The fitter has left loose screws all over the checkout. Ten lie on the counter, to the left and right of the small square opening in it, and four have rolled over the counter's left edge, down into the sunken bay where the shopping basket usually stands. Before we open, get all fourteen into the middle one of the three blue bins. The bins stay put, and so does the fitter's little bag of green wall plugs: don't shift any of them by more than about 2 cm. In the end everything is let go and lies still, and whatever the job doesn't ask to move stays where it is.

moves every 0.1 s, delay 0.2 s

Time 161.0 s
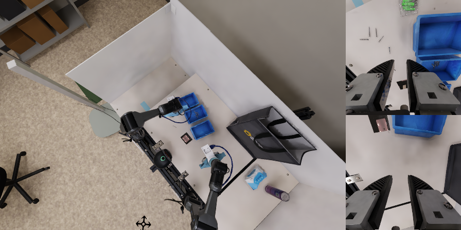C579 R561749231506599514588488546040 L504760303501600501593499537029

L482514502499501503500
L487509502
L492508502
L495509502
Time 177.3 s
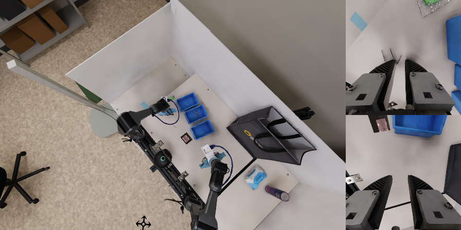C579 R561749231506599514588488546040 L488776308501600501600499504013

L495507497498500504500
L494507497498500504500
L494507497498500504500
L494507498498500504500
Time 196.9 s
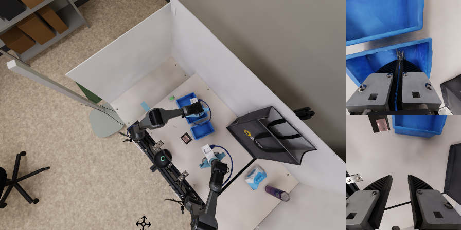C579 R561749231506599514588488546040 L547771306516599506596483523003

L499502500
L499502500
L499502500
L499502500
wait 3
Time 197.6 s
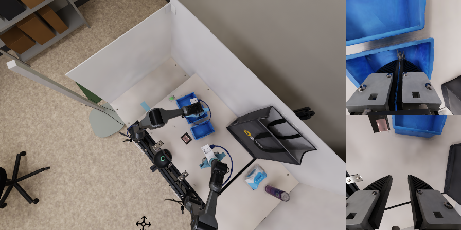C579 R561749231506599514588488546040 L547772306516599506596483523003

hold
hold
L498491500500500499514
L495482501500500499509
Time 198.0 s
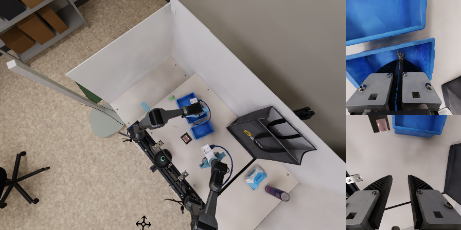C579 R561749231506599514588488546040 L547772306516599506596483523003

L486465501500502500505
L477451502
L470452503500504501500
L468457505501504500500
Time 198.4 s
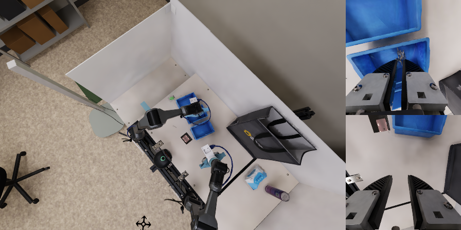C579 R561749231506599514588488546040 L544764305516598507596482522012

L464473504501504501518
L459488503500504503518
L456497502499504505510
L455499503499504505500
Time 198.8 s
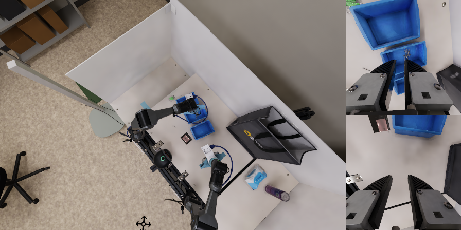C579 R561749231506599514588488546040 L533752307517598508597482518028

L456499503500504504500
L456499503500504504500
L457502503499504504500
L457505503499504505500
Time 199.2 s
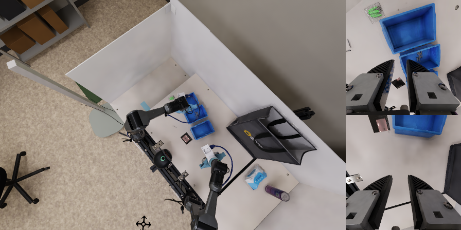C579 R561749231506599514588488546040 L519752308513599507598487514029

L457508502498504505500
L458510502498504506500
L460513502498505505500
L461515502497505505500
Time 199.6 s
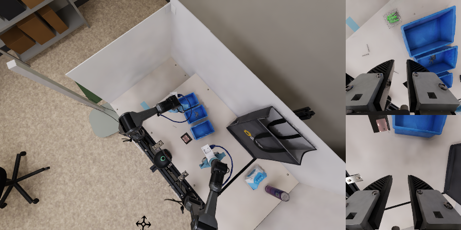C579 R561749231506599514588488546040 L503755309507600505599493509029

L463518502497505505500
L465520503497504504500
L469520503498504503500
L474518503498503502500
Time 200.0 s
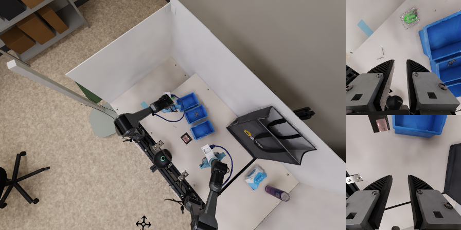C579 R561749231506599514588488546040 L491760310501600502600499505029

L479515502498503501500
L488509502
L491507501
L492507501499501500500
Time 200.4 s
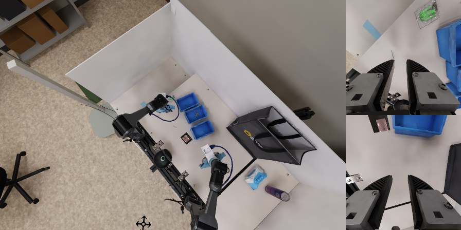C579 R561749231506599514588488546040 L483766311498600500600502502029

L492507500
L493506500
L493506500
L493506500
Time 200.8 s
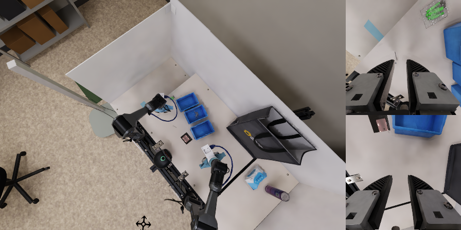C579 R561749231506599514588488546040 L480768311497600500600503501029

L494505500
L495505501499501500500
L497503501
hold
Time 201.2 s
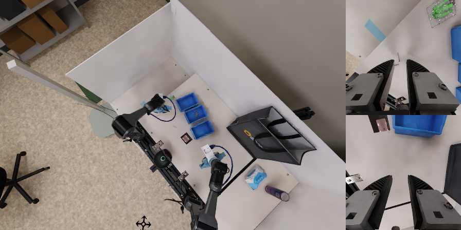C579 R561749231506599514588488546040 L478770311497600499600503500029

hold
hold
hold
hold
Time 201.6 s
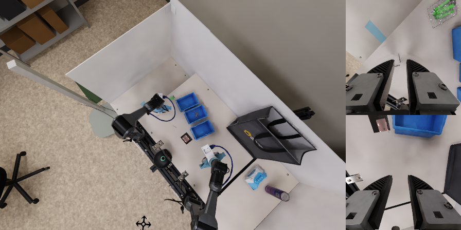C579 R561749231506599514588488546040 L478770311498600500600502500029

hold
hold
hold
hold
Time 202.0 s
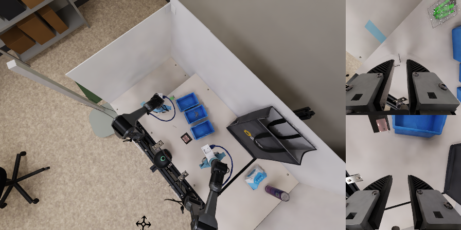C579 R561749231506599514588488546040 L478770311498600499600502500029

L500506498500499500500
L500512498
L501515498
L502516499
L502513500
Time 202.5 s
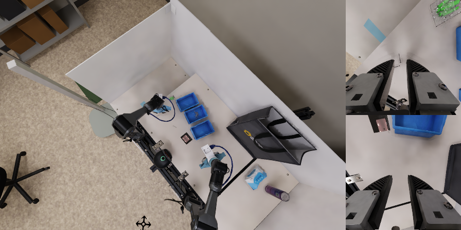C579 R561749231506599514588488546040 L477773311497600499600503500029

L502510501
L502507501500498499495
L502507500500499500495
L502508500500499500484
